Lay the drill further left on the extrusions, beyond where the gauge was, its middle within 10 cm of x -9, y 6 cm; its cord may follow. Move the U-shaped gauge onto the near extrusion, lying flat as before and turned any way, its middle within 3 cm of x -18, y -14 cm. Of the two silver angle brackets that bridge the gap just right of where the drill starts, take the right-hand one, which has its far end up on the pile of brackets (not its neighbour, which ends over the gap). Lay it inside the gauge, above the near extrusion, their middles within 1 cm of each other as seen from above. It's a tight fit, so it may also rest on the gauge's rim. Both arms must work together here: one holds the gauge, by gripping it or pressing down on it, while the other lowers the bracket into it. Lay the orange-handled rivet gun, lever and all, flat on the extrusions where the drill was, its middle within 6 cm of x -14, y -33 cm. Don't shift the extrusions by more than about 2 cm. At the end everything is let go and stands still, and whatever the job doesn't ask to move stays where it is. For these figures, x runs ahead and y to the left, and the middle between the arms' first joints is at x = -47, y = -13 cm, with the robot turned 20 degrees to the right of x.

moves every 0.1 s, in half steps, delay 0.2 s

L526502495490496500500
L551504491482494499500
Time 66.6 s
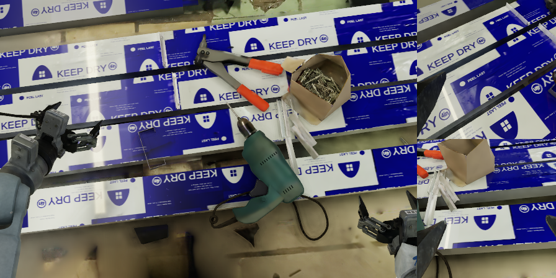C578 R589776281492557582600501509102e589688141 L428780330532561572591500459102e399717187

L596498491473492497500
L616500487463488497500
L638492489460490495500e318418694
L634518464446488504500e339418743
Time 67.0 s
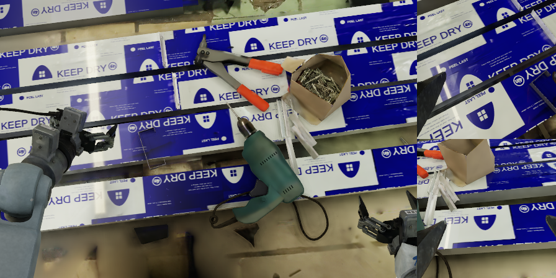C578 R589776281492557582600501509102e589688141 L440781328529571564594492466102e400720192

L653536434430486505500e413446760
L652542418422486508500e484482751
L652540407425484510500e544518710
L654534407430484509500e588540671
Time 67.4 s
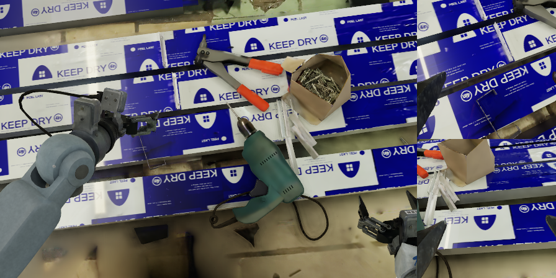C578 R589776281492557582600501509102e589688141 L462779330531580552595479476102e386715219

L657520413446484504500e608550625
L650508430465484498500e606546578
L625508441479484494500
L610510444481482495500
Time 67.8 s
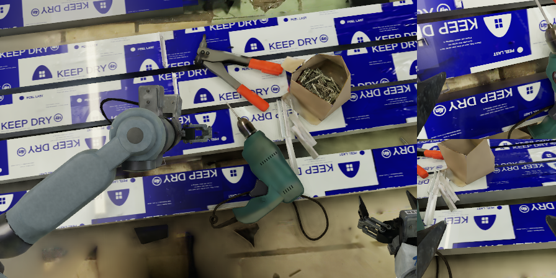C578 R589776281492557582600501509102e589688141 L491784315525594522597475498102e399722244

L613510437481480493500e579524522
L615508439480480491500e572514528
L599524450485488497500
L592538457489492498500
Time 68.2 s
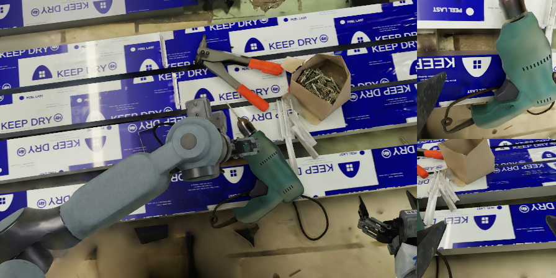C578 R589776281492557582600501509102e589688141 L515785302528595512594471517102e416729249

L563544468494494499500e536500522
L543542478e516490534
L513526496
L504510497
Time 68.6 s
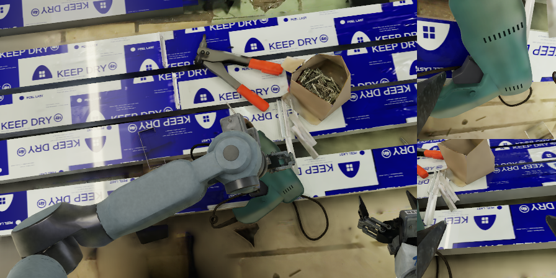C578 R589776281492557582600501509102e589688141 L532792295530595507592469524102e427731252

hold
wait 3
L504506499
L506510501
L504514501e495486529
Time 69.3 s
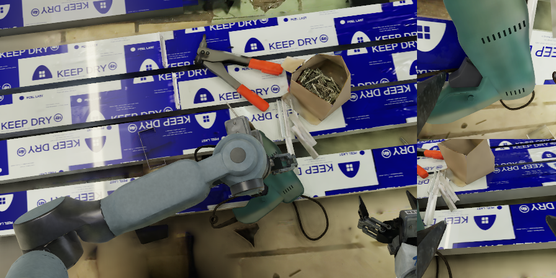C578 R589776281492557582600501509102e589688141 L533794294529595507592470524102e428730255

L505514503e493482538
L499516506
L502516502
L504516501
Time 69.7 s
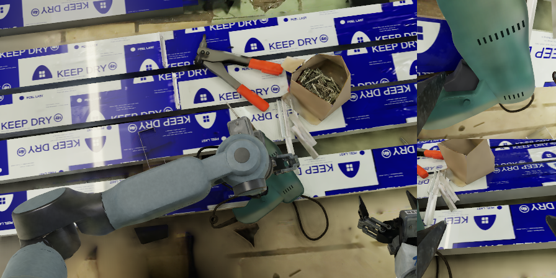C578 R589776281492557582600501509102e589688141 L535797295529595507592470524102e427728259

L506514501e501486528
L504514501500502502500e500482533
L499514506
L500510502
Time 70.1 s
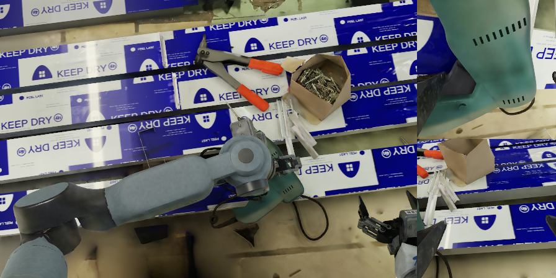C578 R589776281492557582600501509102e589688141 L536799295529595507592470524102e428727261

L502510500
L504512501e499490518
L504514499e500488522
L499516504
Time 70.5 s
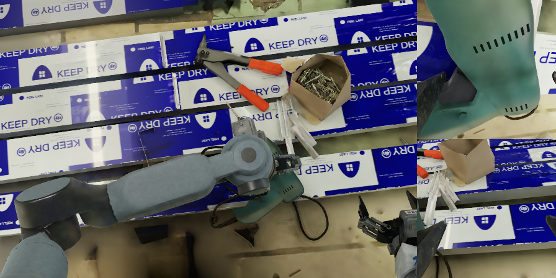C578 R589776281492557582600501509102e589688141 L537801295529595507592470524102e428726263

L500516502
L502516502
L504514499
L502516500e502494512
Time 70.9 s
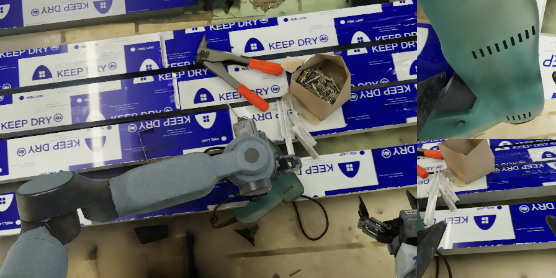C578 R589776281492557582600501509102e589688141 L537804296529596507592470524102e429724266

L504516499e502492514
L501516504
L500512500
L500506498
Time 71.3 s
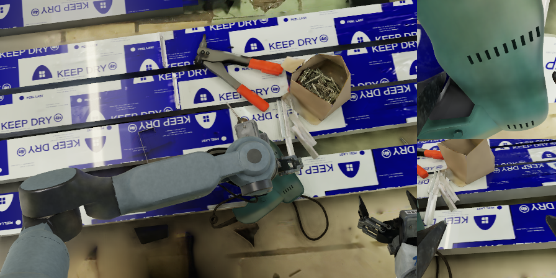C578 R589776281492557582600501509102e589688141 L538807296529596507593470524102e430724267

hold
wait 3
L498500498
L498498500500498500472
L500498500500498500472
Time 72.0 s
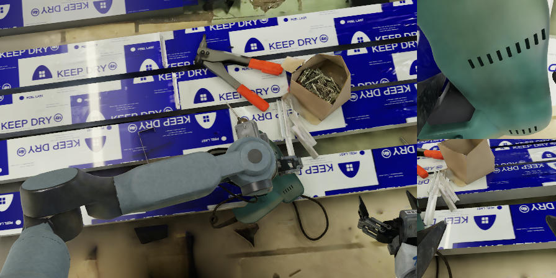C578 R589776281492557582600501509102e589688141 L538808296528596507593471524102e430724267

L502498500500500500480
L500500498500500500483
L502500498500500500483
L502500498500500500483
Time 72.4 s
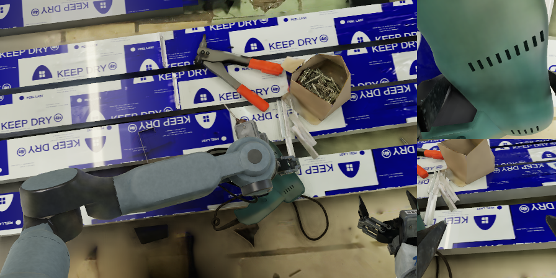C578 R589776281492557582600501509102e589688141 L538808296528596508593471524091e430724267

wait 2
L500480498500498500490
L500462498500496500490
L498430500500492498485
L502400512503488493485
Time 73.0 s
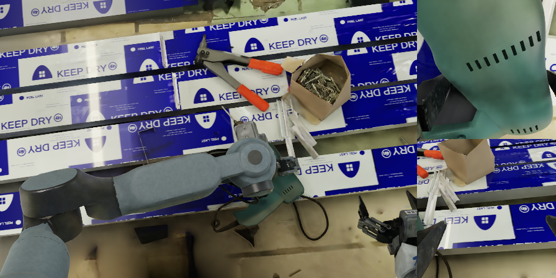C578 R589776281492557582600501509102e589688141 L536807295526596507593473525090e429723267

L470404516505484493485e448478516
L431424512505482493490e418472505
L399460506504484497490
L398480500501486496490
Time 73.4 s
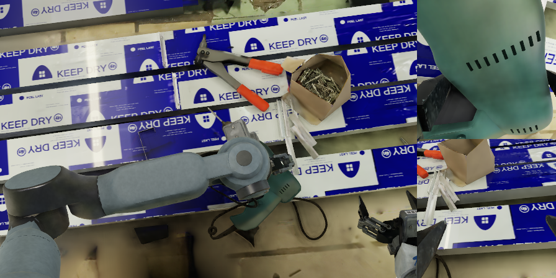C578 R589776281492557582600501509102e589688141 L529794294526596510590472535090e421721267

L402484499501486496490
L399486506504486497490
L399484506503486495490
L397486504503484495490
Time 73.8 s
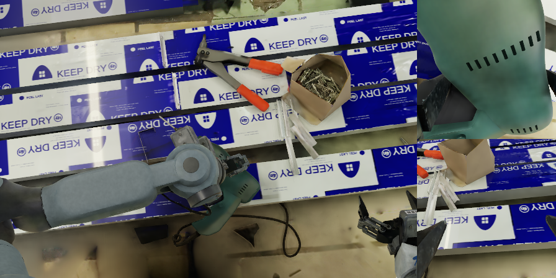C578 R589776281492557582600501509102e589688141 L505793293524596512586473544090e400715261

L396488507504484497490
L397488506504486497490
L396488507504486497490
L394490509504486497490e428430440
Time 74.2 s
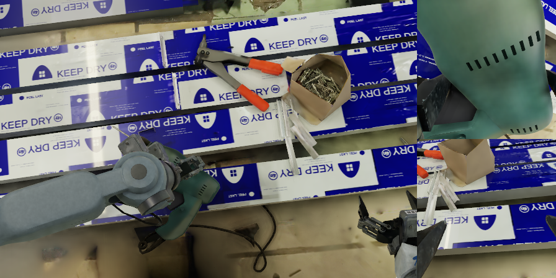C578 R589776281492557582600501509102e589688141 L482794292523596515580473554090e381705251

L394490509504486497490e437426442
L394490507504486497490
L390492508504486499490
L390492508504486499490
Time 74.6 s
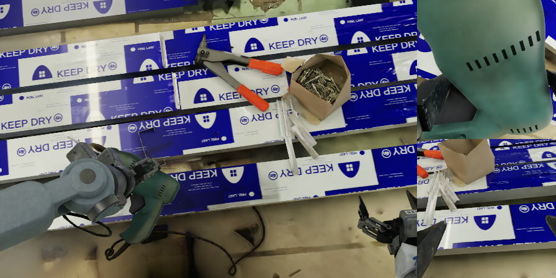C578 R589776281492557582600501509102e589688141 L459795291522596517573472562090e367690240

L400500510504486499490
L406508511504486501490
L437530511504488501490
L462548513502490502490
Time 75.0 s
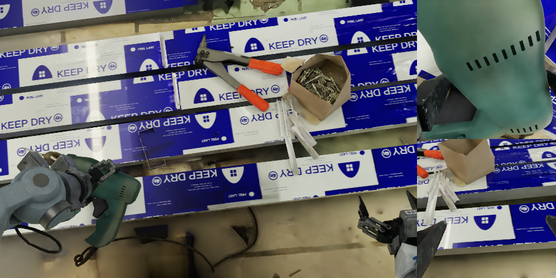C578 R589776281492557582600501509102e589688141 L437796290521596520566471569090e359673235

L488548512502492500490
L494540511502494500490
L497518515
L497500517e502510489
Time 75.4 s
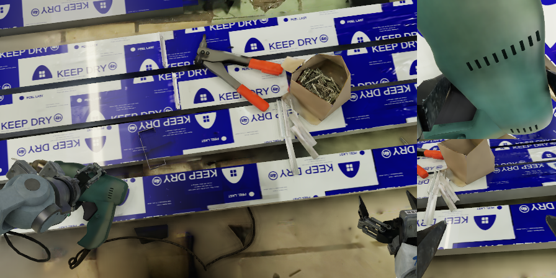C578 R589776281492557582600501509102e589688141 L431805289519596521562472574090e359674234

L499492518e501504492
L504490520
L501490518
L501490518
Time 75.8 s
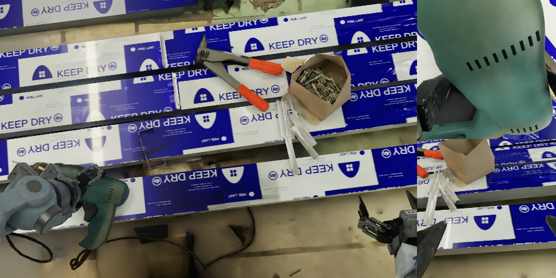C578 R589776281492557582600501509102e589688141 L430808289518596521561472574090e360677232

L501492514
L502494510
L503496506
hold
